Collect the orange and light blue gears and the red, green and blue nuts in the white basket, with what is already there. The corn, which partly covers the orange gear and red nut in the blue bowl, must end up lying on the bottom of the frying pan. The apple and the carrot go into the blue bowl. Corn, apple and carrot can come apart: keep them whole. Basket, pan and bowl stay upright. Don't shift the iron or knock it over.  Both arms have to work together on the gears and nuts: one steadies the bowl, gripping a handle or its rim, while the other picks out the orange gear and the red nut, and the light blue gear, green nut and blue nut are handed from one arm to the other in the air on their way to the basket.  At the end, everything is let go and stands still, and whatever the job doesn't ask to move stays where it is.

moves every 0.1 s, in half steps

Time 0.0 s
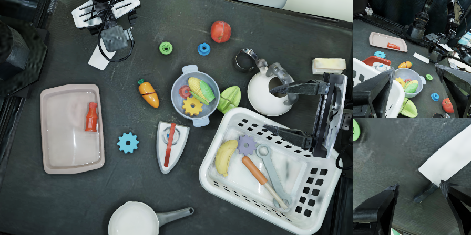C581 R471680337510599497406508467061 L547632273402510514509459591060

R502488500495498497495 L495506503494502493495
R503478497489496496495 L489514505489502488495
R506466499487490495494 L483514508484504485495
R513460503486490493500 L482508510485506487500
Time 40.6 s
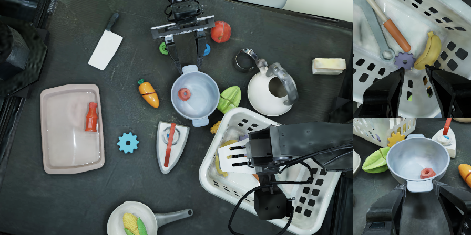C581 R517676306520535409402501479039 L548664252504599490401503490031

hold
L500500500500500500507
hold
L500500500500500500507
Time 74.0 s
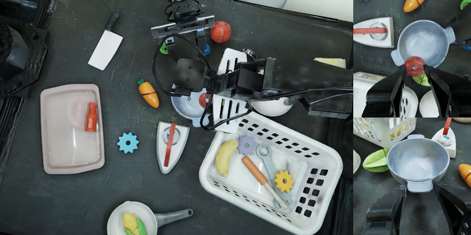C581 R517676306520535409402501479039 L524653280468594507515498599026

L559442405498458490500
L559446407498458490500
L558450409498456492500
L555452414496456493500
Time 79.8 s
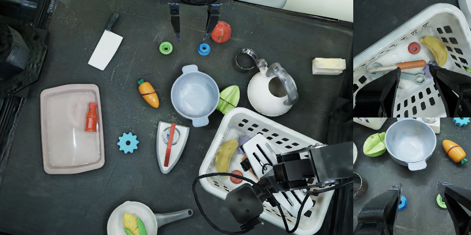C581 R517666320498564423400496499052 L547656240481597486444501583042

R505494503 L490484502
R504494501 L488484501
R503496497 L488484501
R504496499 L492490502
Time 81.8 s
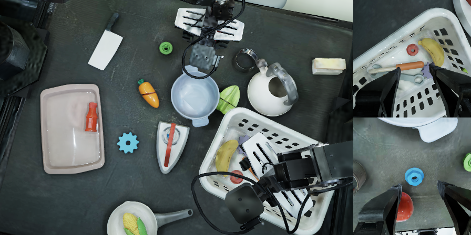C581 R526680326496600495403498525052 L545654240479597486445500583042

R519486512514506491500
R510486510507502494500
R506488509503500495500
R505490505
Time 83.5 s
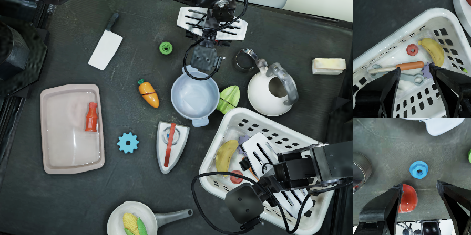C581 R528679327500600499403500523049 L545654240479597486445500583042

R493512495500478500500
R494514493500476500500
R496514493500486500500
R499514496
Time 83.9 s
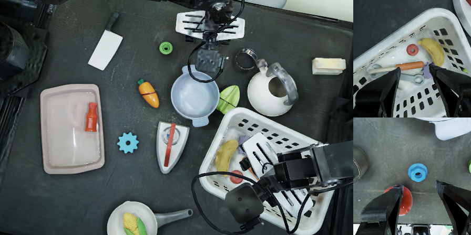C581 R527681327500600500401500511047 L545654240479597486445500583042

R499516496
R499516494
R499520494
R497520497
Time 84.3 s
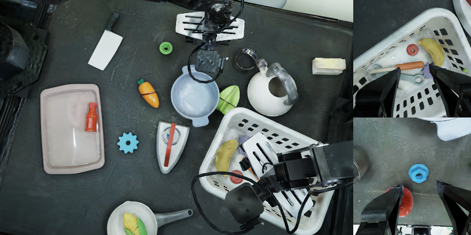C581 R527682327501600500401501511047 L545654240479597486445500583042

R499522494
R497524495
R496528493
R494530493
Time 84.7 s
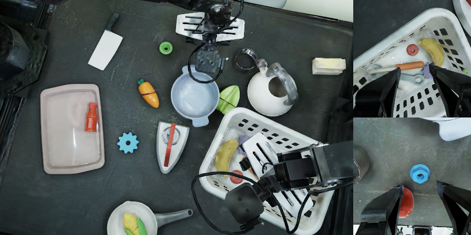C581 R527682327502600500401502511047 L545654240479597486445500583042

R495534495
R494534493
R494532493
R493530495
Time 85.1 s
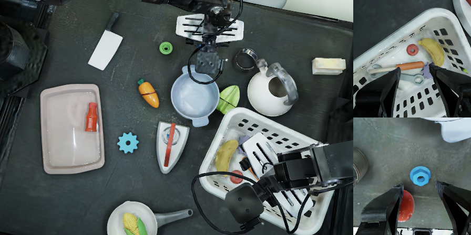C581 R528684327502600500401502511047 L545654240479597486445500583042

R492530493
R493526495
R494522493
R494522493
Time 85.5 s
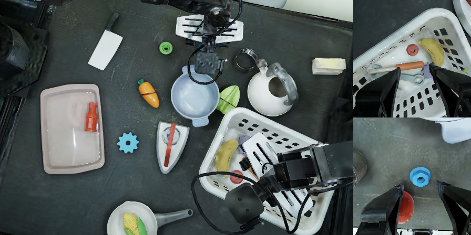C581 R527685327502600500401502511047 L545654240479597486445500583042

R495522495
R497516495
R497510495
R501504496
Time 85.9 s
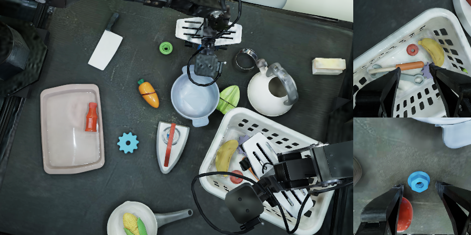C581 R527687327500600500401500511047 L545654240479597486445500583042

hold
hold
hold
hold
R502498500500500500495
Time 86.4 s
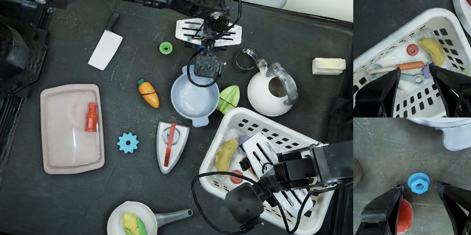C581 R527688327500600500401500511046 L545654240479597486445500583042

R500498502500500500495
R502498500500500500494
R502498500500500500494
R502498500500500500494
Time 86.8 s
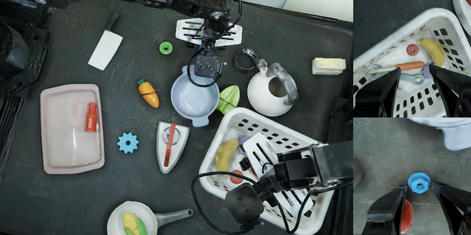C581 R527687327500600500401500511038 L545654240479597486445500583042

R500500500500500500494
R500500500500500500494
R500500500500500500494
R498500500500500500494
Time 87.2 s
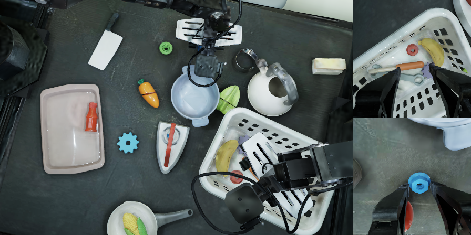C581 R527687327500600500401500511029 L545654240479597486445500583042

R500500500500500500494
R500500498500500500494
R500498500500500500494
R498500500500500500495
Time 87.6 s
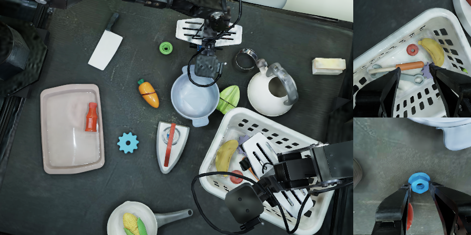C581 R527687327500600500401500511025 L545654240479597486445500583042

R500500500500500500495
R500488500500500500507
R498476500
R500464500
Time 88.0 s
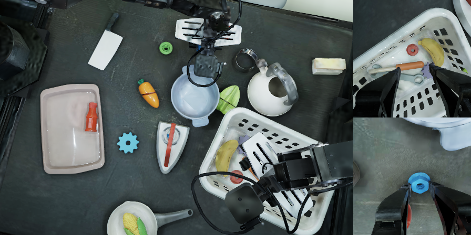C581 R526687327498600499401498511025 L545654240479597486445500583042

R506454501
R508446500
R508450500
R507450496500500490500
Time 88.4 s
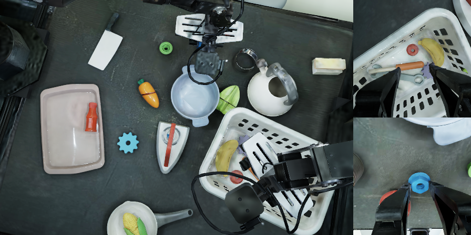C581 R526682327498600499401498511025 L545654240479597486445500583042

R507448494498502484500
R502450491498502482500
R500458492499502486500
R497460488500504484500
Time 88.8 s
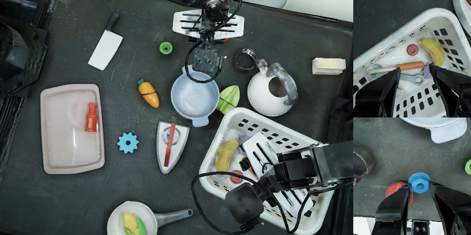C581 R527676325506600499401506511026 L545654240479597486445500583042

R497462486500506480500
R498458482499508478500
R499470486498506484500
R496464482498506480500 L492490510497506513500
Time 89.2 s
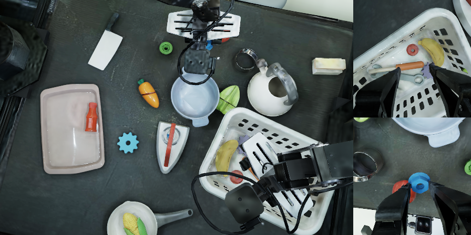C581 R526671323517599498402517514026 L545654240478596486445500584042

R494458475498508472500 L484478522494512528500
R493446467498510466500 L482472531494516538500
R492444463498512464500 L483474535495516540500
R492446463498512462500 L485476532494516538500
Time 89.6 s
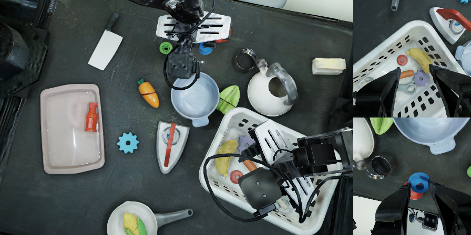C581 R525663317535593495409535520026 L541648245455588485453492588042

R492448463498510462500 L485476534494518538500
R492448463498510462500 L483474535495518540500
R491446461498510462500 L484474536494518538500
R489446461497508460500 L482472539497518540500
